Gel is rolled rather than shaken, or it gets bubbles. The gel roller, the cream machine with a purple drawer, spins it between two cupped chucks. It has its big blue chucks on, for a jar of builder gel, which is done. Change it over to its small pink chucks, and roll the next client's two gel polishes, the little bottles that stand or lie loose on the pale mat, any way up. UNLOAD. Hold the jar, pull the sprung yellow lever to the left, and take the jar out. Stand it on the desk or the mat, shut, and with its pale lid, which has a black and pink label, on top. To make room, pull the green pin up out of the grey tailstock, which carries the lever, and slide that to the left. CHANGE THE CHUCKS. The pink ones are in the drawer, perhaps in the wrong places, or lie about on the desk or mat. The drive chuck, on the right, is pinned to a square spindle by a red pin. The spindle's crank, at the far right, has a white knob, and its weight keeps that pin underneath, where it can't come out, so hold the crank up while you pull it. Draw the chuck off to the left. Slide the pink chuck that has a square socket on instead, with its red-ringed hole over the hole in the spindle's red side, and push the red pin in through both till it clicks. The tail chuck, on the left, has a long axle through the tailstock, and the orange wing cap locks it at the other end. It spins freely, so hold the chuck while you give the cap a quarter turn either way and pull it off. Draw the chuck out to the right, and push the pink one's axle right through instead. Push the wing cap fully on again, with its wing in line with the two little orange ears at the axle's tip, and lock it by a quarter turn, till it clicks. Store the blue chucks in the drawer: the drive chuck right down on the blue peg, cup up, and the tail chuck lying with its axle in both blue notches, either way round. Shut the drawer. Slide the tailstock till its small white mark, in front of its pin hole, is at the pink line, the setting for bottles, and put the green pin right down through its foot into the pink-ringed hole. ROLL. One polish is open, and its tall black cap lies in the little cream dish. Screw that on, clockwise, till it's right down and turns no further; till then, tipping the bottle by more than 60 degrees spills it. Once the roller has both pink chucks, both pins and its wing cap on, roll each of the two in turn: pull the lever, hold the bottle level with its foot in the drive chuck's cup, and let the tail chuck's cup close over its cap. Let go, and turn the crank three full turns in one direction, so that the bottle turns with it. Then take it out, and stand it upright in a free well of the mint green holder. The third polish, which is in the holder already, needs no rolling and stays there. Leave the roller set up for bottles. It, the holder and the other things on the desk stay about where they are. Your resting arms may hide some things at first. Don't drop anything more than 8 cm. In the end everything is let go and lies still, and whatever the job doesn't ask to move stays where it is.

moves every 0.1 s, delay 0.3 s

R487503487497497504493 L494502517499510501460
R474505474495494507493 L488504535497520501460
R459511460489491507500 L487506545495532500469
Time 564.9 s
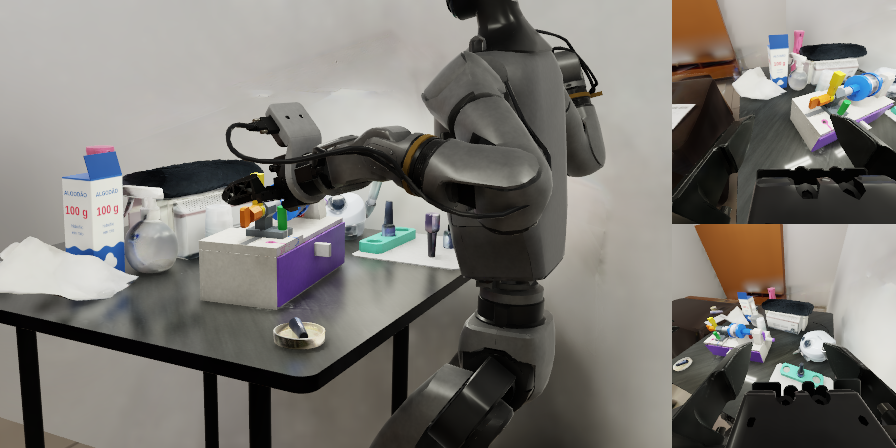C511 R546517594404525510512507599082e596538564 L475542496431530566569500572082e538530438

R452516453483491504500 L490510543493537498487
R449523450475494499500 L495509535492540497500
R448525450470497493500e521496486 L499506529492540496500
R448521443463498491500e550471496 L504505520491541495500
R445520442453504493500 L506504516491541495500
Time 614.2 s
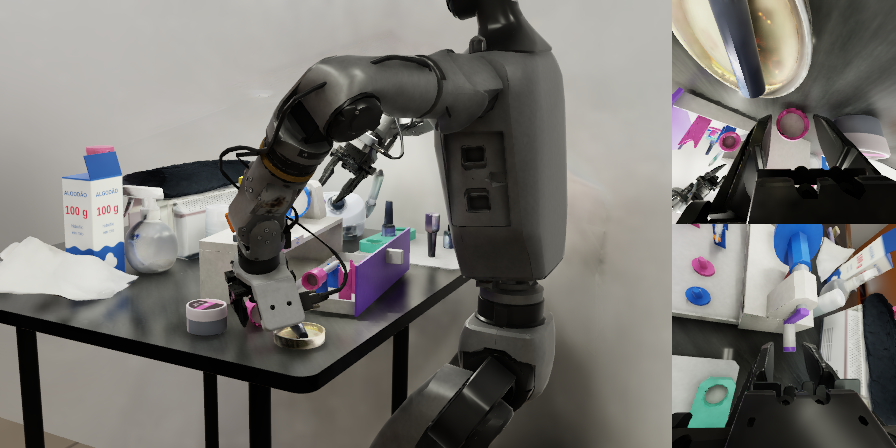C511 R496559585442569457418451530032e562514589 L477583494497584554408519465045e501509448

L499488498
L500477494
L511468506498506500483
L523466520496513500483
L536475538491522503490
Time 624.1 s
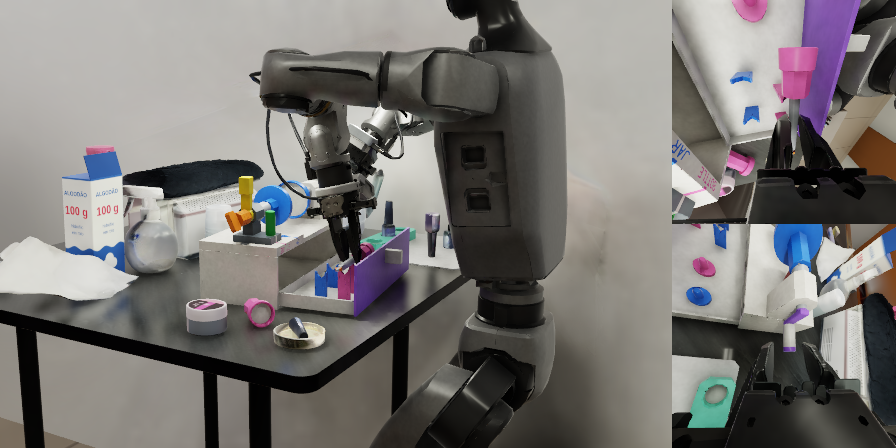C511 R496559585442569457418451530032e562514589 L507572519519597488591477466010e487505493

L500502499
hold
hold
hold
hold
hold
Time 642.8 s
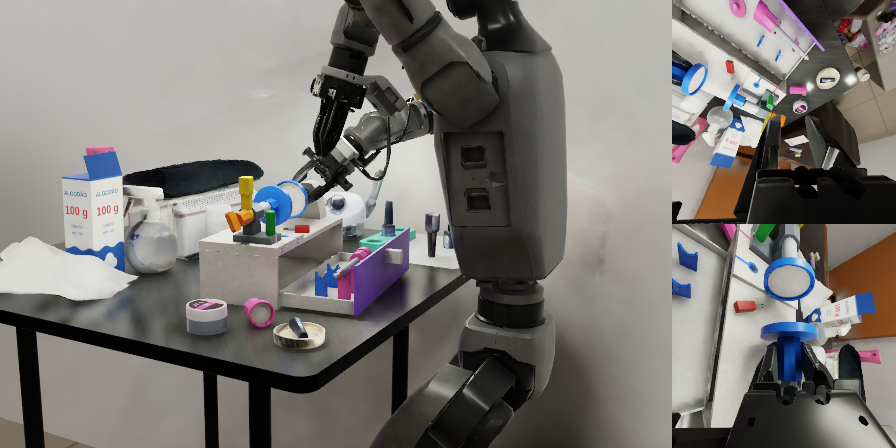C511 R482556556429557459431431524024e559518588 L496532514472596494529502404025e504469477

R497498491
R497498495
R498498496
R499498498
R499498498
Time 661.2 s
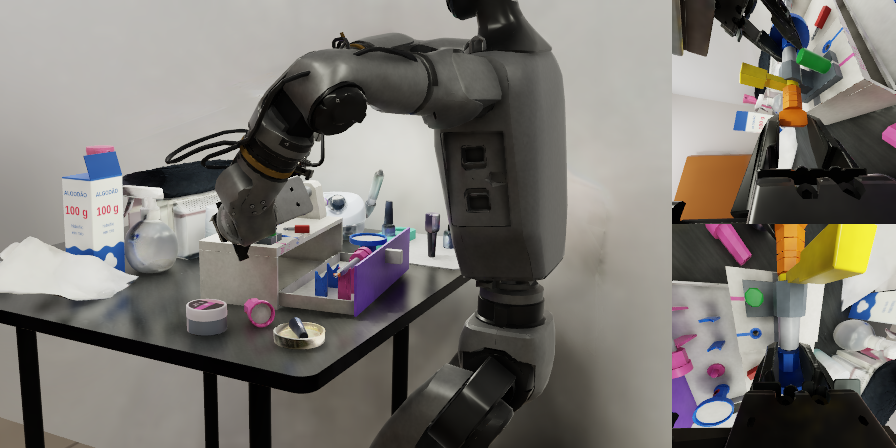C511 R475557535466594498411468533022e522499561 L466555512475524594538592487027e497508452

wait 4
R500500500501500502490 L501500500498500494490
R500500500502500505490 L501500500496500488490
R500500500503500508490 L501501500494500482490
R500500500504500510490 L501501500493500479490
R499499500504500510490 L501501500493500477490
R499499500504500510490 L501501499493500476490
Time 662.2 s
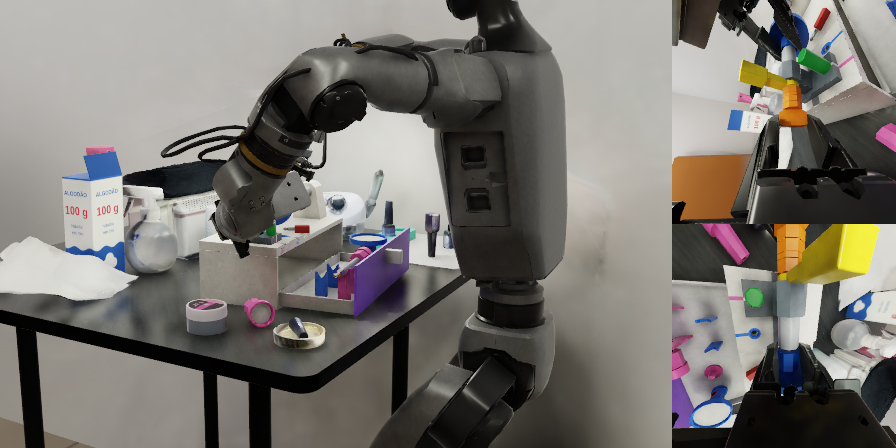C511 R475557535461592500413463532022e522500562 L466556512478531592547586483027e497507452

R499500500504500511490 L501501499493499476490
R499499500504500511490 L501501499493499476490
R499499500504500511490 L501501499493499476490
R499499500505500511490 L501501499492499476490
R499499500505500511490 L501501499492499477490
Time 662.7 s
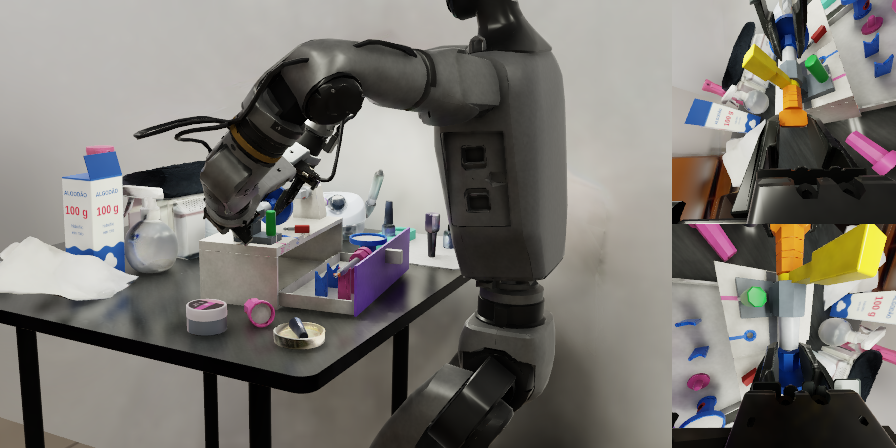C511 R474557535447584505420448530022e523504563 L467556511491547588574562474027e496505454

R499499500504500511490 L501501499492499477490
R499499501504500511490 L501501500492500477490
R499499501504500511490 L501500499492500476490
R499499500504500509490 L501500499494500481490e496505506
R499499500503500507490e500502498 L501500499495499485490e497505504
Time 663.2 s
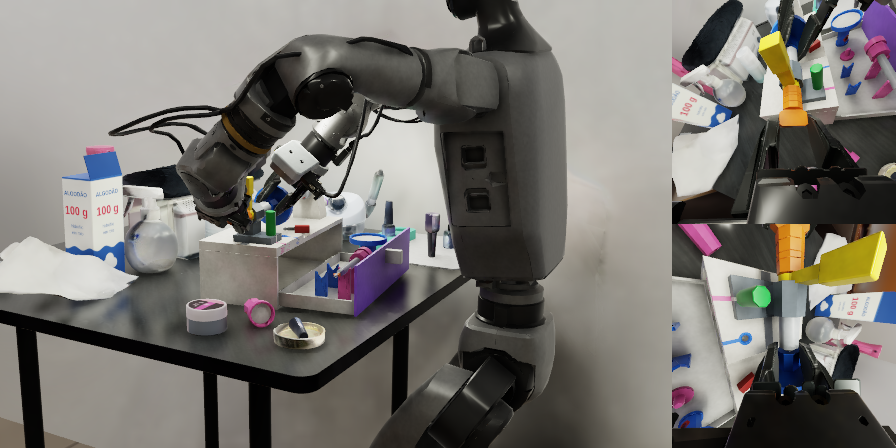C511 R474556535433574509430434526022e523510563 L468556511509557582590530469027e494504456

R500499500502500504490e499497499 L500499501498500492490
L500499500499500496490
hold
hold
L499500497
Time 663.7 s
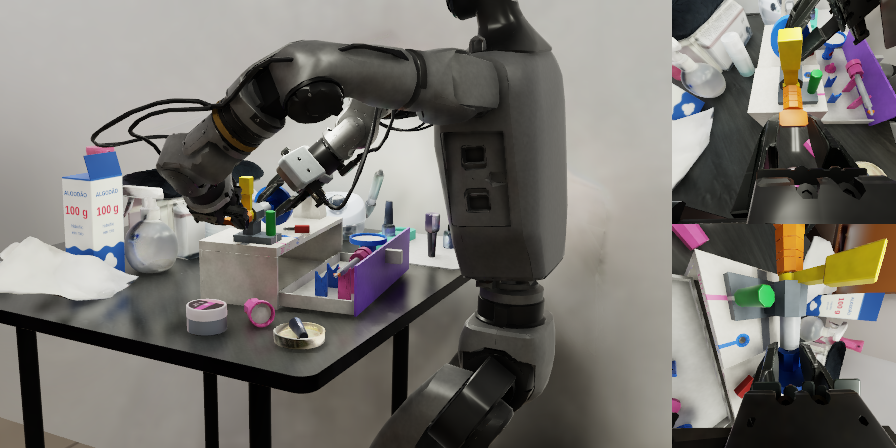C511 R474556535427567512437426524022e524513563 L468556511521559578594509468027e493505459

L497500495
L497500494
L497499493
L497499493
L497499493
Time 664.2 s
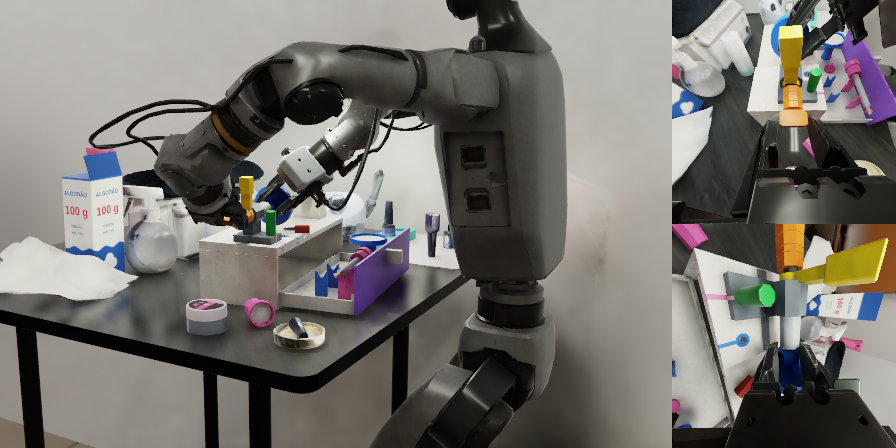C511 R474556535427567513437426523022e524513563 L468556510521559578595508469027e493506459

L496499493
L496499492
L496499493
L496499494
L496499493
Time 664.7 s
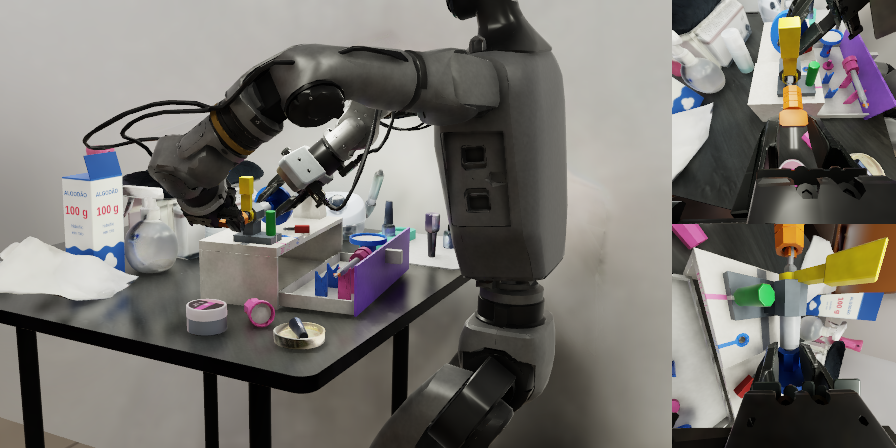C511 R474556535427567513437426523022e524513563 L467556506521559578595508468027e493506458

L496499493
L497498497
L498499499
hold
hold
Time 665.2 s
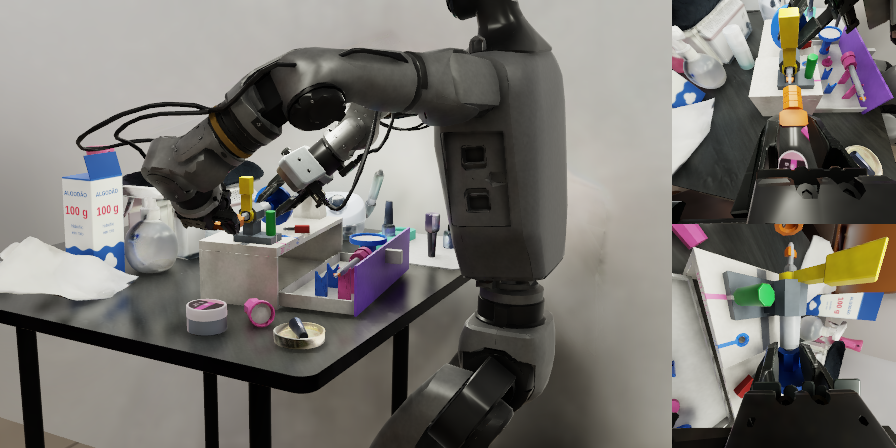C511 R474556535427567513437426523022e524513563 L466556504521559578595508468027e493507458

hold
R500500500500500500507
hold
hold
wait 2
R502500507
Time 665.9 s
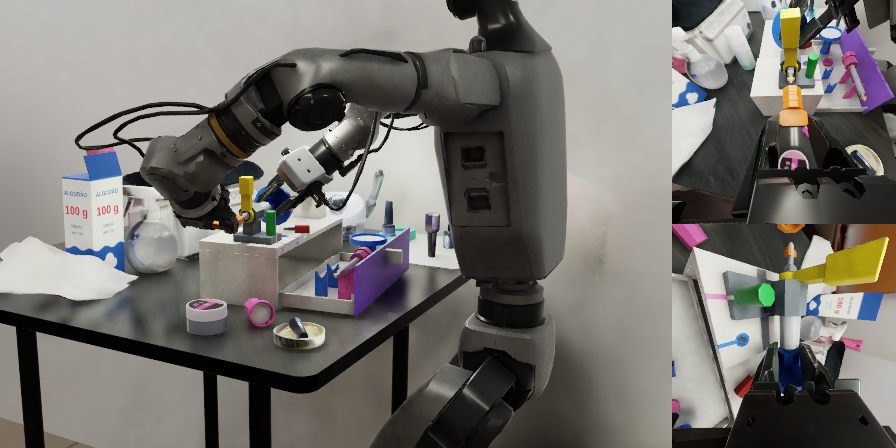C511 R474556535427567512437426524022e524512565 L466556504521559578595509468027e493507458

R505500513
R507500518
R507501519
R504501512
R501500504e502494504
Re500495501
hold
